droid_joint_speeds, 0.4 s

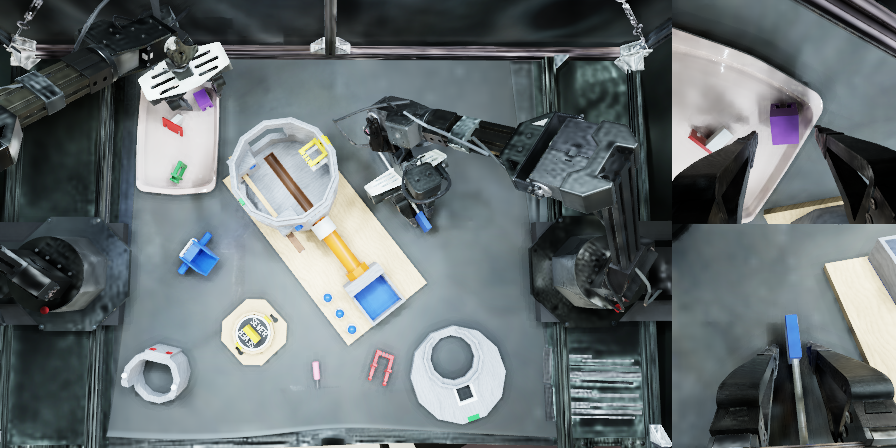R joints -35 41 2 24 100 -160, 104 -169 18, -74 -39 -55, -46 89 0, 24. L joints 56 20 15 1 54 -62, 327 243 32, 1 1 -100, 46 -89 0, 49. Camera 7 6 846, 10 -2 -99, 0 -100 2

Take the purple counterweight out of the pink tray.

[0.00, 0.00, 0.00, 0.00, 0.00, 0.00, 0.59, 0.01, 0.00, 0.01, 0.00, -0.01, 0.01, 0.20]
